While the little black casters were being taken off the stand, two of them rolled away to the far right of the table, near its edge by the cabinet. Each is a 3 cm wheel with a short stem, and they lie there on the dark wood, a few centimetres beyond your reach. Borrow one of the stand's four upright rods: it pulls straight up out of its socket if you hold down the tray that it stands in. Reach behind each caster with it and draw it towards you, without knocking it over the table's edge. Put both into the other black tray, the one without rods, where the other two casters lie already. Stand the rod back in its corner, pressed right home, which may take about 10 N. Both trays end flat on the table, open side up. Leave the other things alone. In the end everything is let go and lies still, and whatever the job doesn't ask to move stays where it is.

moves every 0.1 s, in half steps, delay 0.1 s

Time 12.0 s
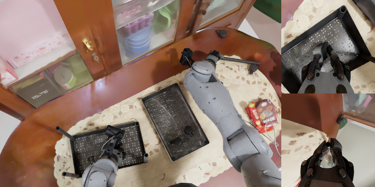C573 R581790383544564563521425563014e580721276 L480802291517580558595502469000e464733178

R473452516500484500490 L496526477491500501500
R468472524501470498490 L496526477493500502500
R465494526503458497490 L496526477493500502500
R469510521502452494490 L496526475493500502500
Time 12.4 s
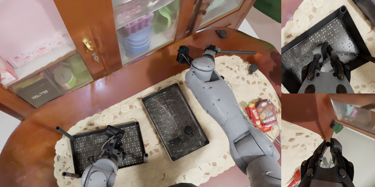C573 R574783387532564570510424565014e585722274 L480802291517580558595502469000e464733178

R471510521502452494490 L496526475491500501500
R471510521502452494490 L496526475491500501500
R471510521500452494490 L496526475493500502500
R475510523500452494490 L496526477493500502500
